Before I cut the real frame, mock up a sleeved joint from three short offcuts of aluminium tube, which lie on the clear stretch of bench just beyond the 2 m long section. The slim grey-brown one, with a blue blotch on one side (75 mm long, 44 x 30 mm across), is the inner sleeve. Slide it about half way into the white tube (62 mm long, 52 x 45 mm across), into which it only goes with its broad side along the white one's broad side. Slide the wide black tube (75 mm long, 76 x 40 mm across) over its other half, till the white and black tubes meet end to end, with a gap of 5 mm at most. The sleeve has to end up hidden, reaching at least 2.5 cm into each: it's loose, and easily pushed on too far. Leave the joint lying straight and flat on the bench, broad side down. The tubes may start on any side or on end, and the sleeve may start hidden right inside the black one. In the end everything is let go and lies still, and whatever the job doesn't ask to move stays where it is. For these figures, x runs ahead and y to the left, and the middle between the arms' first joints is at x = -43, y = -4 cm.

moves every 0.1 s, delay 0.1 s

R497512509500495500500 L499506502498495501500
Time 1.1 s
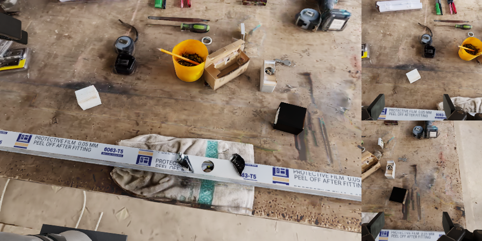C563 R600580307505589546599500488089e569531161 L420578329506587549599498490089e423531177

R495523519500490499500 L499512504496491502500
R495521519501490499500 L498512504496491502500
R495527524501487500500 L497514507495488502500
R496530528501485499500 L495516509495486501500
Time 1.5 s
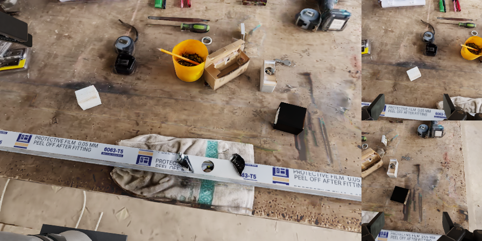C563 R598585310502589546600501494089e572528163 L420580329504588547600499494089e425530179

R495534532501482499500 L495518510494483501500
R496528526501486499500 L496514509495487501500
R496530526501485499500 L496515510495486500500
R496532526501484499500 L496515511495484500500
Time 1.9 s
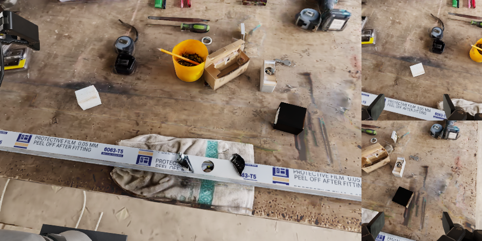C563 R596594317495589546600501508089e579521171 L420585331497591542600500507089e429526183

R494535527502482499500 L496516512494483499500
R492540526502480499500 L497518513493481499500
R491543525502479499500 L497519514492480498500
R492541522501481500500 L498517514493482498500
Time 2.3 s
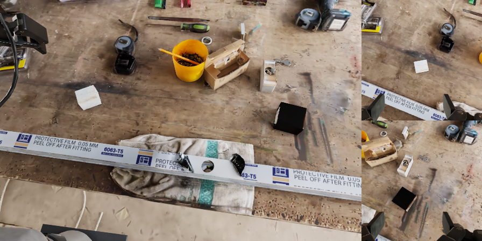C563 R594604323488588545597501525089e587515181 L419592332492593536598500522089e432521189

R491541521501481500500 L499518515493482497500
R492541521502480500500 L499518516493481496500
R493537520502481499500 L500517516494482496500
R494538521502481499500 L500518516494481496500
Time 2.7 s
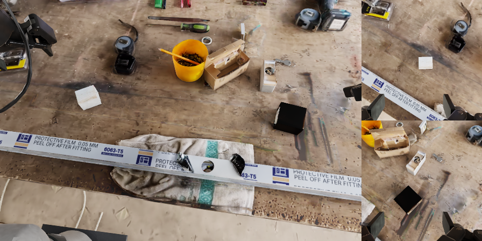C563 R589618327478588542590502544089e597511194 L418598334488595527592500538089e436515198

R495539522502481499500 L500519516494481496500
R496536522502482499500 L500517516494482496500
R496538522503481498500 L501518516494481495500
R496540522503480497500 L501519517494480495500
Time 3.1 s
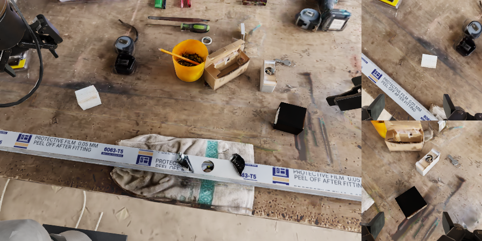C563 R586630331468587537580503560089e605510210 L417604336487597519585501553089e437511207

R496537521503482498500 L501518516495482495500
R496538517503482498500 L501519516495482494500
R495539514503481498500 L501520517495481494500
R495535511503482498500 L501518516495482494500
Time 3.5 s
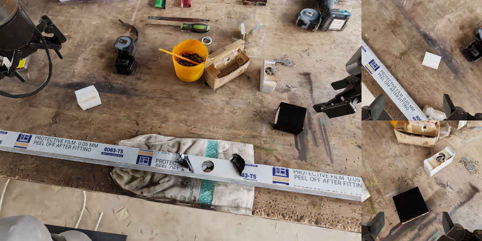C563 R583642334462587531567503574089e611511226 L417610338489599512574501567089e437507217

R493536508503481499500 L502519517495481494500
R490537505504480500500 L502520517496480493500
R490534504504482501500 L502518516496482494500
R488534503504482502500 L502521517496480493500
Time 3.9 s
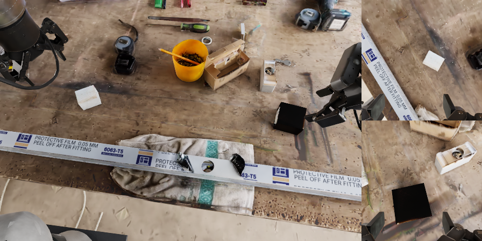C563 R581654334459588523552502586089e615515238 L416617340492600505561501579089e435505227

R488534504504483503500 L502524519496478492500
R491524506504487503500 L501528520496476491500
R494514508504492503500 L501530521496474490500
R498506509504496502500 L501531522496474489500
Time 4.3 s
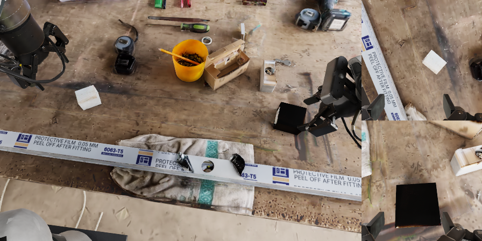C563 R577663332455588517539503592089e620520245 L416624343499600500544500590089e432503237

R501502509503498501500 L501531522497474489500
R502501508503498500500 L501531522498474489500
R501501508503498500500 L501531522498473489500
R500501506 L500530522499473489500
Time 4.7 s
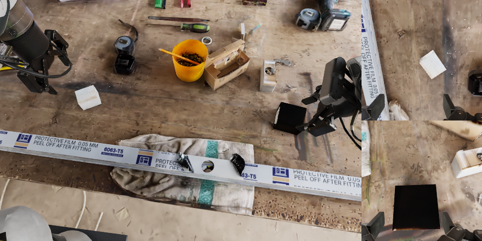C563 R577664333454587517537502593089e622522246 L416634347510600498520500598089e427504249

R500501504 L499530522499473489500
R500501502 L498530521500474489500
L498529520501475489500
L498521517501481492500
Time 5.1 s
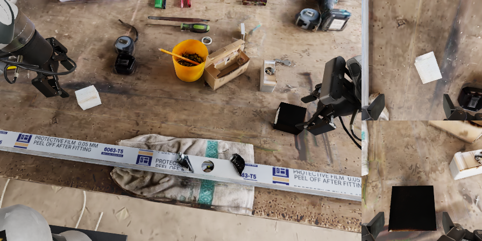C563 R577664334453586518536500593089e623523246 L416643351521598501495500600089e422505258

L498518516501483493500
L498514515501484494500
L498513515501485494500
L497512513501487495500
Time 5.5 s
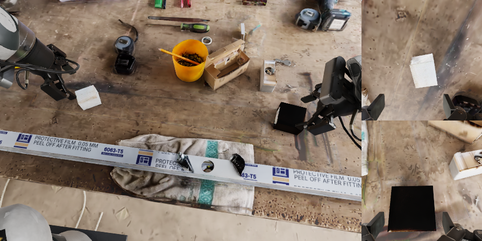C563 R577664335453586518536500593089e624523246 L416649353527596506478500598089e418507264

L497508512501491497500
L498507511501492497500
L498506511501492497500
L498506511502491497500
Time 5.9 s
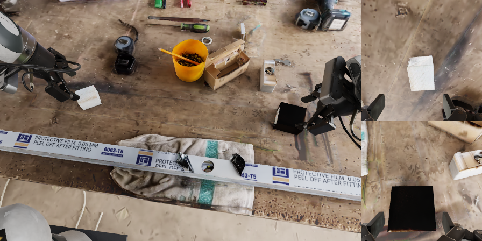C563 R577664335453586518536500593089e624523246 L415653355529595509470500596089e416508267

L498507511502491497500
L498506510502492497500
L498504508501495498500
L498502507501497499500
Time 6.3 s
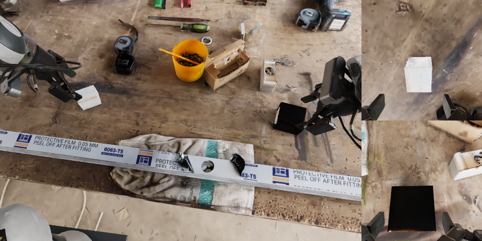C563 R577664335453586518536500593089e624523246 L415655356531594512462501593089e415509268

L498500507
L499499508
L499499508
L499499508
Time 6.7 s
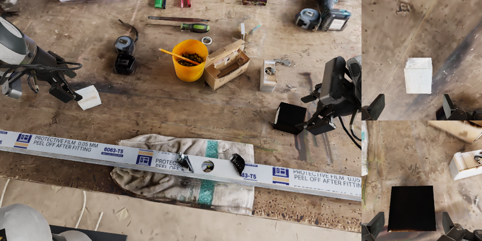C563 R577664335453586518536500593089e624523246 L415655356531594512462501593089e415509269

L499499506
L500500504
L500500502
hold
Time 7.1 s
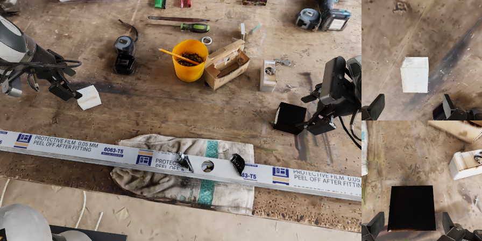C563 R577664335453586518536500593089e624523246 L415655358531594513461500592089e415509270

hold
hold
hold
R499500498500499500500 L501509500
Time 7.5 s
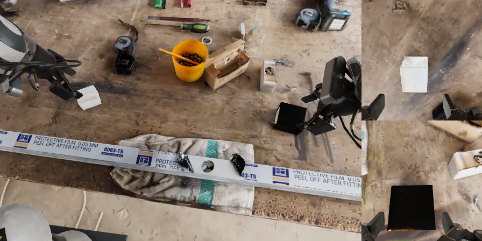C563 R577664335453586518536500593089e623523246 L415655358531594513461500592089e415510270

R499501498500498500500 L502518500
R500503497 L503529499500501500500
R500504497499497500500 L503535499
R501505498 L502533500
